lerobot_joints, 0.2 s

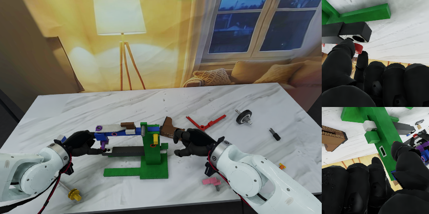R joints -93 -51 65 -114 -34 0 9, 411 -62 187, 3 90 -44, -100 1 -6, 27, tips 14 -126 203, 26 -148 199, -1 -111 118, 8 -116 107, 22 -114 97. L joints -4 -30 59 -98 -14 1 41, 458 217 127, 4 -77 -64, 99 9 -5, 14, tips -7 145 194, 0 156 186, -10 125 107, -2 127 93, 8 125 80. Camera 77 -4 704, 72 -1 -70, -4 -100 -2
{"right_j1.pos": -93.3, "right_j2.pos": -50.6, "right_j3.pos": 64.9, "right_j4.pos": -114.3, "right_j5.pos": -33.8, "right_j6.pos": 0.1, "right_j7.pos": 9.4, "right_grip.pos": 30, "right_thumb_x.pos": 13.8, "right_thumb_y.pos": -126.0, "right_thumb_z.pos": 202.8, "right_index_x.pos": 25.6, "right_index_y.pos": -148.2, "right_index_z.pos": 199.0, "right_middle_x.pos": -0.9, "right_middle_y.pos": -111.5, "right_middle_z.pos": 118.3, "right_ring_x.pos": 7.6, "right_ring_y.pos": -115.8, "right_ring_z.pos": 107.2, "right_little_x.pos": 22.1, "right_little_y.pos": -113.6, "right_little_z.pos": 96.5, "left_j1.pos": -4.4, "left_j2.pos": -30.2, "left_j3.pos": 59.1, "left_j4.pos": -98.0, "left_j5.pos": -14.2, "left_j6.pos": 0.9, "left_j7.pos": 41.3, "left_grip.pos": 16, "left_thumb_x.pos": -6.9, "left_thumb_y.pos": 144.6, "left_thumb_z.pos": 194.2, "left_index_x.pos": -0.1, "left_index_y.pos": 155.7, "left_index_z.pos": 185.7, "left_middle_x.pos": -10.5, "left_middle_y.pos": 125.1, "left_middle_z.pos": 107.2, "left_ring_x.pos": -1.6, "left_ring_y.pos": 126.9, "left_ring_z.pos": 92.6, "left_little_x.pos": 8.3, "left_little_y.pos": 124.8, "left_little_z.pos": 80.4}

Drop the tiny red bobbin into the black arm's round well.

{"right_j1.pos": -93.3, "right_j2.pos": -50.6, "right_j3.pos": 64.9, "right_j4.pos": -114.3, "right_j5.pos": -33.8, "right_j6.pos": 0.1, "right_j7.pos": 9.4, "right_grip.pos": 31, "right_thumb_x.pos": 14.5, "right_thumb_y.pos": -126.4, "right_thumb_z.pos": 202.4, "right_index_x.pos": 25.9, "right_index_y.pos": -147.3, "right_index_z.pos": 198.4, "right_middle_x.pos": -0.9, "right_middle_y.pos": -111.5, "right_middle_z.pos": 118.3, "right_ring_x.pos": 7.7, "right_ring_y.pos": -115.8, "right_ring_z.pos": 107.2, "right_little_x.pos": 22.1, "right_little_y.pos": -113.6, "right_little_z.pos": 96.5, "left_j1.pos": -3.0, "left_j2.pos": -31.3, "left_j3.pos": 58.8, "left_j4.pos": -96.6, "left_j5.pos": -14.0, "left_j6.pos": 0.2, "left_j7.pos": 42.7, "left_grip.pos": 0, "left_thumb_x.pos": -7.2, "left_thumb_y.pos": 144.6, "left_thumb_z.pos": 194.3, "left_index_x.pos": -0.3, "left_index_y.pos": 156.1, "left_index_z.pos": 185.9, "left_middle_x.pos": -10.5, "left_middle_y.pos": 125.1, "left_middle_z.pos": 107.2, "left_ring_x.pos": -1.7, "left_ring_y.pos": 126.9, "left_ring_z.pos": 92.6, "left_little_x.pos": 8.3, "left_little_y.pos": 124.8, "left_little_z.pos": 80.3}
